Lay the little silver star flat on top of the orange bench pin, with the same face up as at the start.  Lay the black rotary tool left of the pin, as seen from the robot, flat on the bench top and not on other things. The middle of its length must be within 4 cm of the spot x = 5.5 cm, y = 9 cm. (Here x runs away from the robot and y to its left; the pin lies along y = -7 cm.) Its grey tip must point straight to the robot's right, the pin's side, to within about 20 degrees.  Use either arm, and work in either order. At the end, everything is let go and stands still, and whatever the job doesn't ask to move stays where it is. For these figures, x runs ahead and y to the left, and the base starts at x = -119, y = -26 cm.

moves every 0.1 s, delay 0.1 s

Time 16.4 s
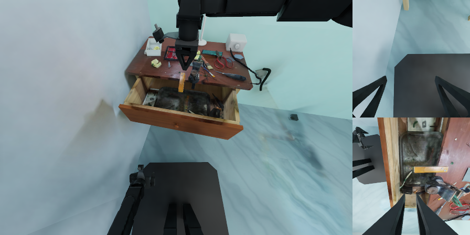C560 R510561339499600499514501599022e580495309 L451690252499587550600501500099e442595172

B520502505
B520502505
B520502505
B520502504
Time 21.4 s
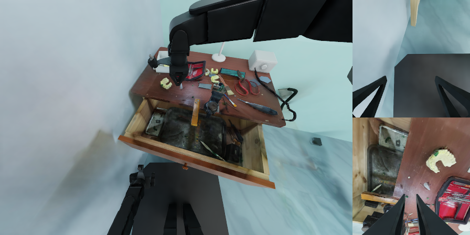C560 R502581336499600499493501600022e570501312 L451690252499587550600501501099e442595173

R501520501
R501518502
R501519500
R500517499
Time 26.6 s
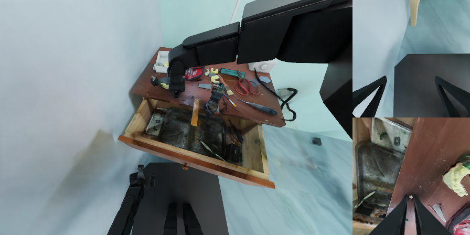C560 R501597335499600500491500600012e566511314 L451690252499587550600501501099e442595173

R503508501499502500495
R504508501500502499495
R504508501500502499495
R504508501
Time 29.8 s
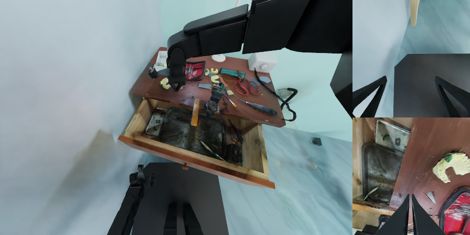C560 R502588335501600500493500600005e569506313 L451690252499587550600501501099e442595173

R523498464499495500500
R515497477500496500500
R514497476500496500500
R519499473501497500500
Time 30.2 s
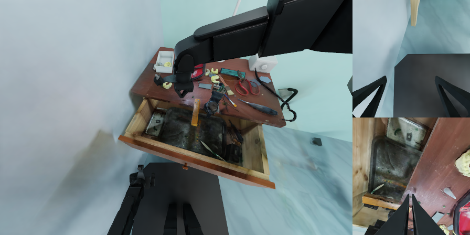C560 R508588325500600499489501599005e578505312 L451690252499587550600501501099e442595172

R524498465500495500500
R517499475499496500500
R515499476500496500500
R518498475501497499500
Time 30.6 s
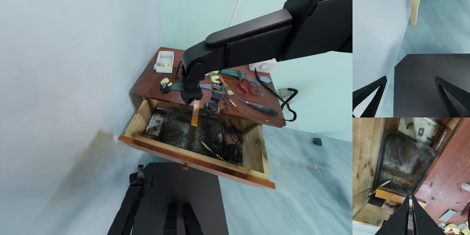C560 R514588315499600500485500599005e585504310 L451690252499587550600501501099e442595172

R521498470500496499500
R513499481500497500500
R510502485500497500500
R511504487
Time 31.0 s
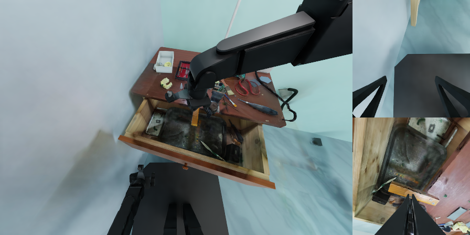C560 R519587308500600499481500598005e589503308 L451690252499587550600501501099e442595173

R513505485
R508508490
R504510495
R503512496
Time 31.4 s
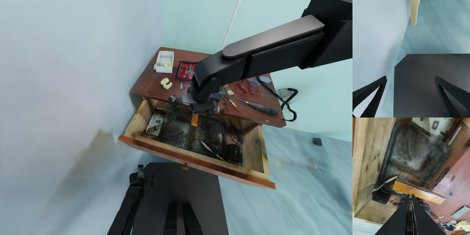C560 R521589305500600501480499598005e591504307 L451690252499587550600501501099e442595173

R503512496
R503511497e504514501
R502508498e504512500
R501507499
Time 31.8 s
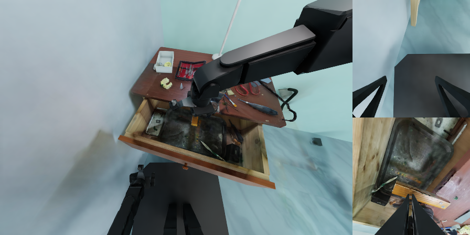C560 R522593303500600500479500598005e591507308 L451690252499587550600501501099e442595173

R502506502
R502506501
R502505500
R502505500
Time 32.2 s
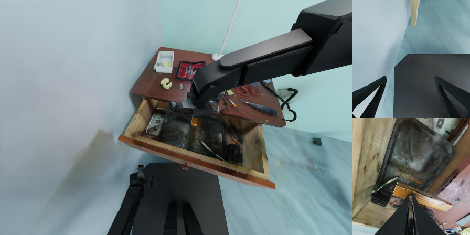C560 R522593303500600500479500598005e591508308 L451690252499587550600501501099e442595172

R502505500
R502505500
R502505500
R502505500
R502505500
R502505500
R502505500
R502505500
R502505500
R502505500
R502503500499500500540
R502501500499500500540
R502495500499501500533
R502489501499502500513
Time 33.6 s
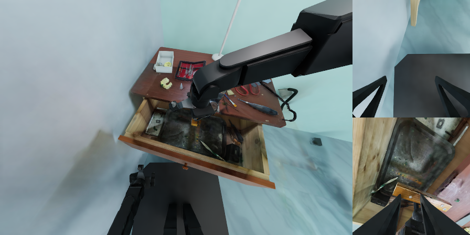C560 R521593303500600499478501598047e592506307 L451690252499587550600501501099e442595173

R503467501500503500500
R504446505502505501500
R505436505503504502500
R508439501502504502500
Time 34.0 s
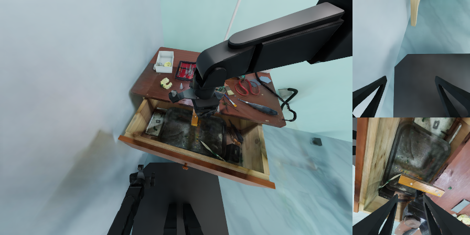C560 R523579303501600498484502599050e595500305 L451690252499587550600501501099e442595173

R520459501502506501500
R530475503502508501500e528472472
R537486501499509501500e530477470
R526491501501505499500
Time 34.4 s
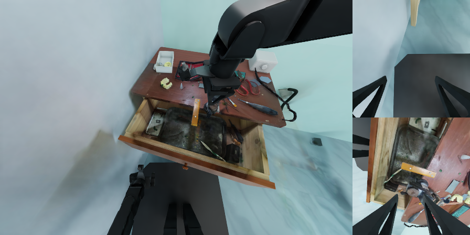C560 R532563305500600500494500600050e605488295 L451690252499587550600501501099e442595173

R525497500500506500500
R531501498499506499500
R541500501499509500500e532499472
R528498501500506500500e521496479
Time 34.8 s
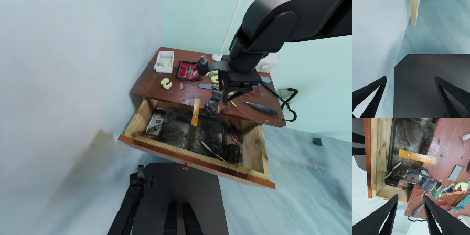C560 R544563306500600499503501600050e613486287 L451690252499587550600501501099e442595173

R527499502501507500500
R532502501500507500500
R541502503500509500500
R528501504501507500500
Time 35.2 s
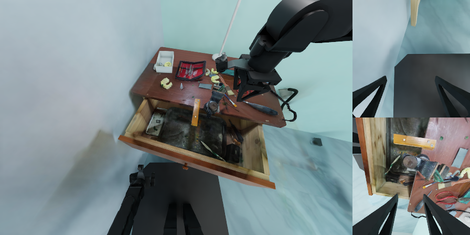C560 R555563306499600498511502599050e622487279 L451690252499587550600501501099e442595173

R526504506501507500500
R532507508501509500500
R541510510501512500500
R530507508500509500500
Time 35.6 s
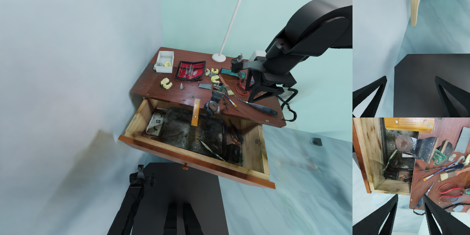C560 R564565307499600499518501598050e628490273 L451690252499587550600501501099e442595173

R527511508500509500500e514516486
R531515509500509500500e515520485
R537520508499512501500
R527513508501509500500
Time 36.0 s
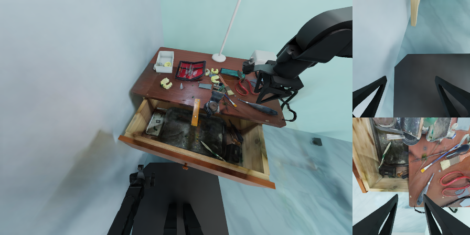C560 R575569309499600499528501596050e634495267 L451690252499587550600501501099e442595173

R526513507500508500500
R530518506499508500500
R538522508499511499500
R529517505499509499500e509515488
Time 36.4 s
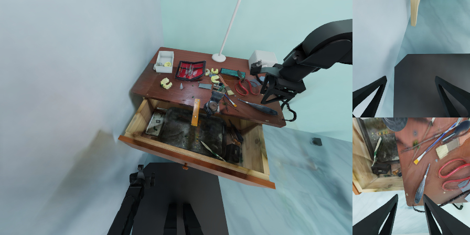C560 R586575313499600500538500593050e638499262 L451690252499587550600501501099e442595173

R524513504499508500500e508514490
R521511505500507501500
R523509506501507499500
R519509504501506499500
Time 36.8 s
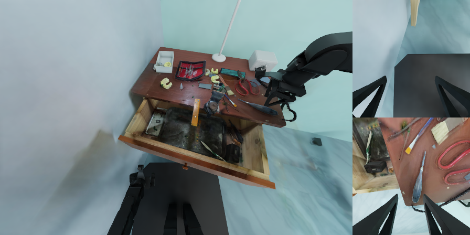C560 R593579314500600500545500589050e640503259 L451690252499587550600501501099e442595173

R516508502500504500500
R515508502499504500500
R515507502500505499500
R514507501500504499500
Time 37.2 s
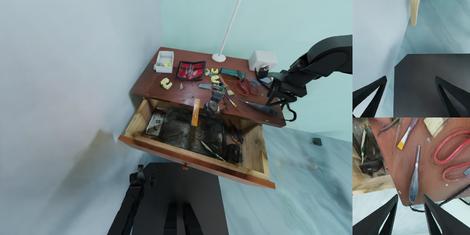C560 R596581315499600500547500588050e640503258 L451690252499587550600501501099e442595173

R513507500499504500500
R514508501499504500500
R512507500499503499500
R510506498499503499500
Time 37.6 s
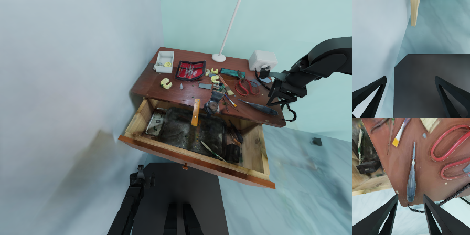C560 R598582316499600500549500587050e641504258 L451690252499587550600501501099e442595173

R507505498e503506496
R507505498
R506503500
R507500501
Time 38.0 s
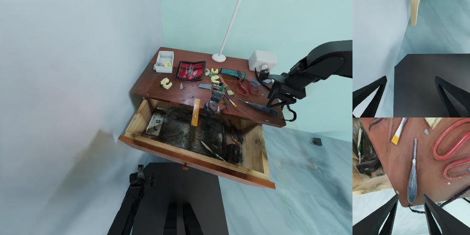C560 R598583315499600499549501587050e641505258 L451690252499587550600501501099e442595173

R507500501
R507500501
R507500501
R506500501
R505501501
R504501501
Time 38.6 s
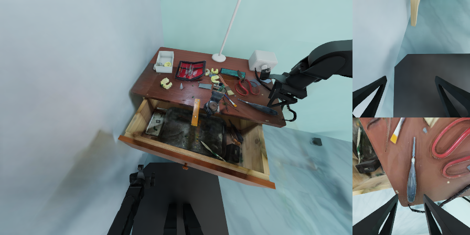C560 R599583315499600499550501587050e641505257 L451690252499587550600501501099e442595173

R504501501
R504501501
R504501501
R503501500
R502501500
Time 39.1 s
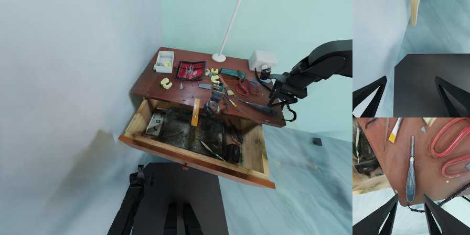C560 R599583316499600500551501586050e641505257 L451690252499587550600501501099e442595173

hold
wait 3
R504510497500501500500
R507518495500502500500
R509521491499503500500
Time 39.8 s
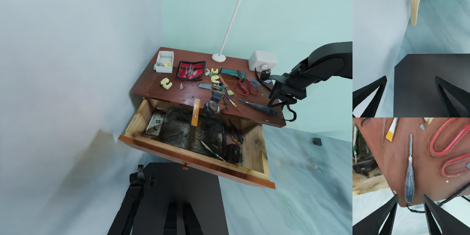C560 R601586315499600501551500586050e642506257 L451690252499587550600501501099e442595173

R507515493499503500500
R503513495
R501513497
R501513497
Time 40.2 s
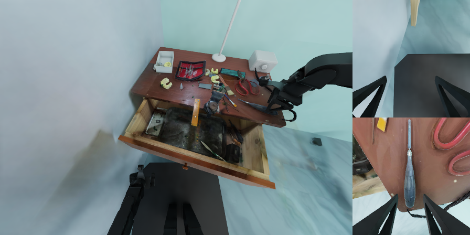C560 R603591314499600501554500584050e642508256 L451690252499587550600501501099e442595173

R500511498
R499510499
R499510499e500508504
R498510499e499508504
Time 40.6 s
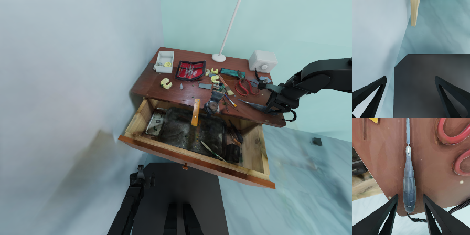C560 R604595313499600500554500584050e642509256 L451690252499587550600501501099e442595173

R496506501
R497501503
R497500502
R497500502
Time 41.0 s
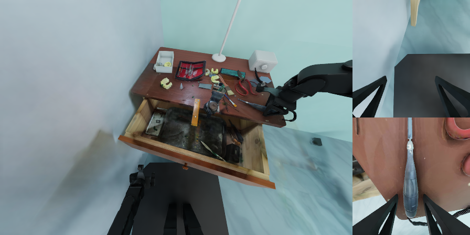C560 R604597313499600500555501584050e642511257 L451690252499587550600501501099e442595173

R496500502
R496500502
R496500502
R497500502
R496500502
R497500502
R497500502
R496500502
R496500502
R496500502
R496500502500499500492
R496500502500499500492
R497500501500499500485
R497500501500499500485
R497500501500499500485
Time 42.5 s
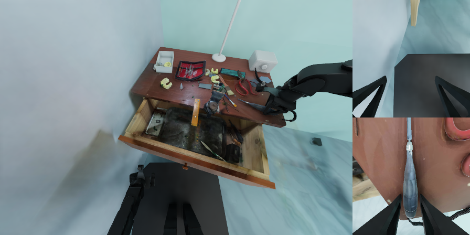C560 R604597313499600500554501584028e642511257 L451690252499587550600501501099e442595173

R497500501500499500485
R497500501500499500485
R497500501500499500492
R498500501500499500492
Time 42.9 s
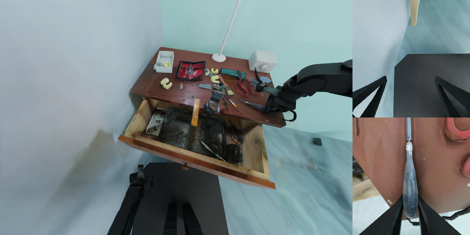C560 R603597313500600500554501584026e642510257 L451690252499587550600501501099e442595173

R499476500500500500492
R499452500
R497457506503500502490
R498479504504500502490
